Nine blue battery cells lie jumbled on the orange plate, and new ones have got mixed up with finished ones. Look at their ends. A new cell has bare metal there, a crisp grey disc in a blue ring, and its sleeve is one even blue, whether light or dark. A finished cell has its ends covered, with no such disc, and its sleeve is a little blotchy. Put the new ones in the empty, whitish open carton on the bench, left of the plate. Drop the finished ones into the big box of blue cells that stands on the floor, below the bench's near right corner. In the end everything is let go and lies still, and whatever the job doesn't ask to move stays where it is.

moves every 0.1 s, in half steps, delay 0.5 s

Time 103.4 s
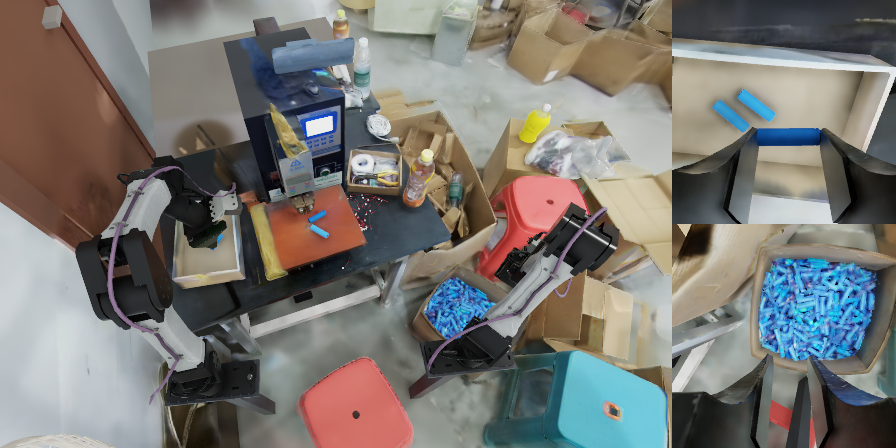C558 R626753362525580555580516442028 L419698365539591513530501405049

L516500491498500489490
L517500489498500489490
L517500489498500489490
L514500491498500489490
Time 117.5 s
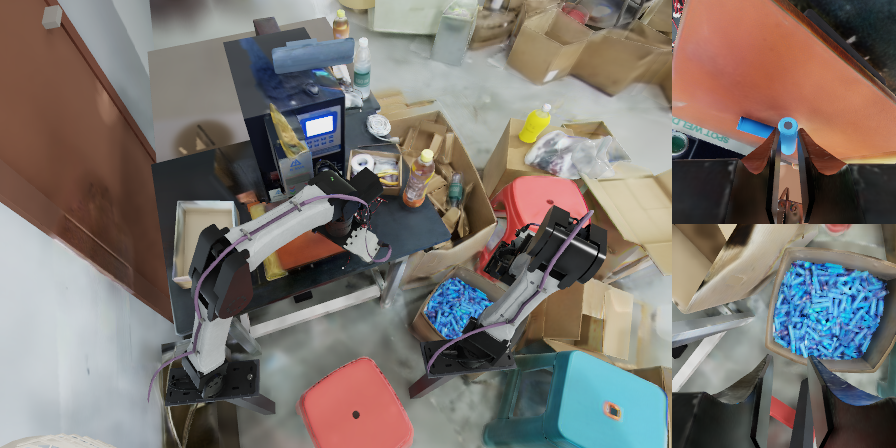C558 R611738363520575563587516454028 L490689362493597522445515417013

R398464487509444516500 L446478430498488498490
R394458488511440517500 L440478439501486494490
R389460483508438518500 L434478456502484492490
R388460480508436518500 L434478473505482489490
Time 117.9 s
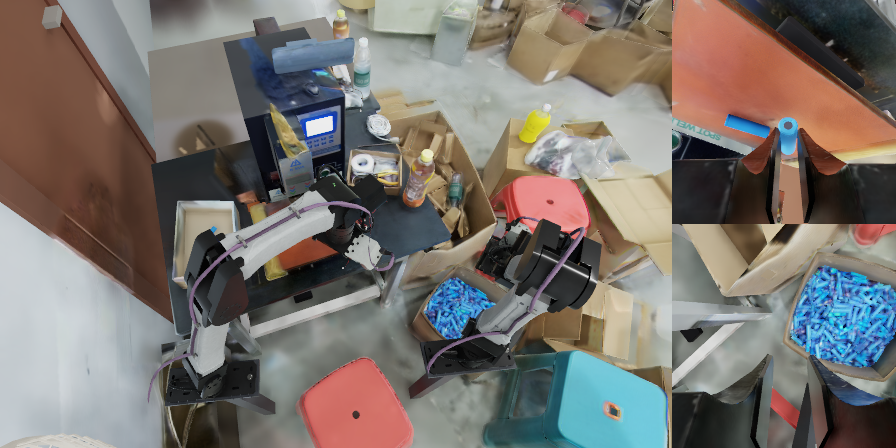C558 R603732363509572569592520467028 L490686356494597522446515417013

R389458481508436518500 L434482485505480489490
R392452486510438519500 L430488492503480488490
R396446489511438517509 L431488495503482486490
R399438493512438517509 L435490496503484486490
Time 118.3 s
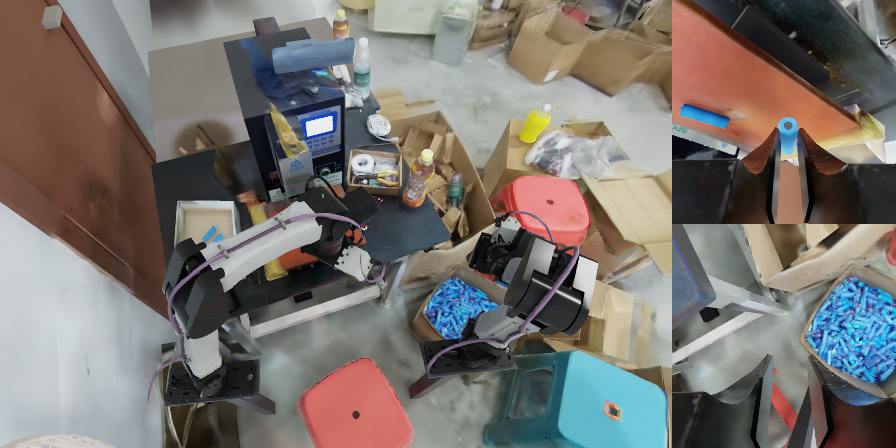C558 R592724364490566574597524491028 L481686347490598519451512413013

R403434494515440516505 L437488498503484486490
R401436492514440518500 L438490500503486486490
R402436488514440518500 L440492503503486488490
R404434488514440518500 L440492501503490488490
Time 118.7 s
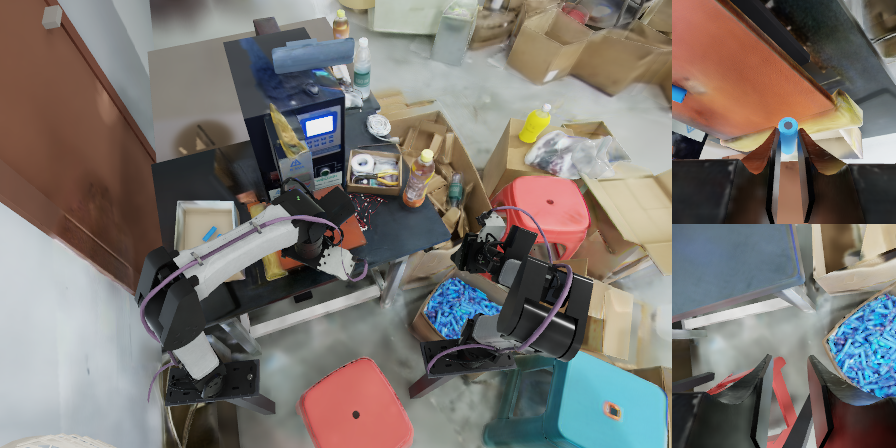C558 R576717362464561570593529523034 L469686347490598518464514408013

R406430489514440518500 L442492503503490488490
R407430487514440518500 L440492503503492488490
R407430485514440518500 L441492505503492488490
R408434481512442517500 L443492506503492488490
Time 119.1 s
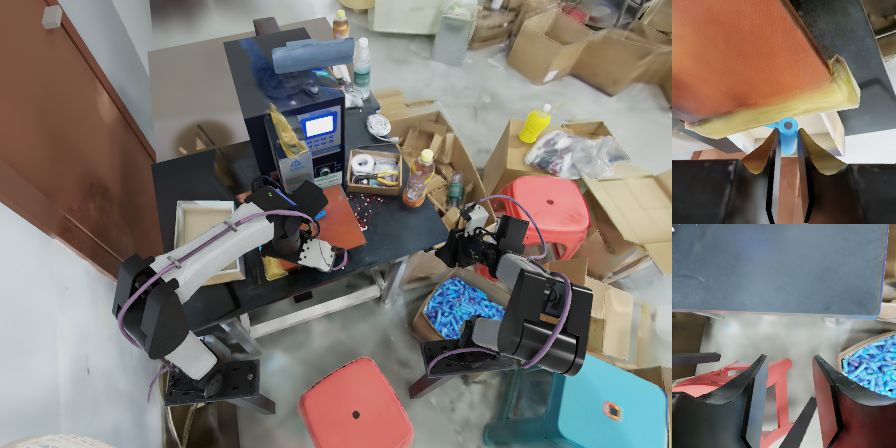C558 R565710362445555563584529546037 L458687348491598517475514404013

R408436481511442517500 L443494506503494488490
R410440480508442518500 L443494506505494489490
R412440482508442518500 L443494506505494489490
R412440480508442518500 L445492506505494489490
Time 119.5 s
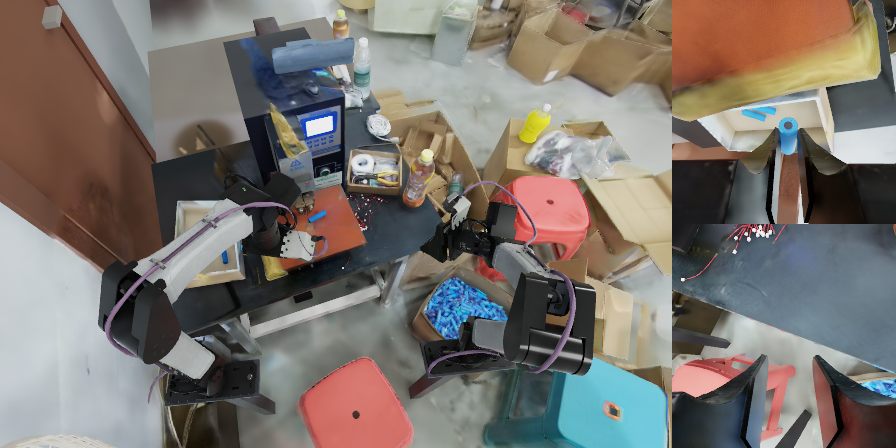C558 R553700363428548550566526570037 L447687350491598515486514402013

R412440480508442518500 L447492506505494489490
R412442480508442518500 L447494506504494491490
R413444484507442516500 L449494509504494491490
R415448485505442515500 L448496511504494491490
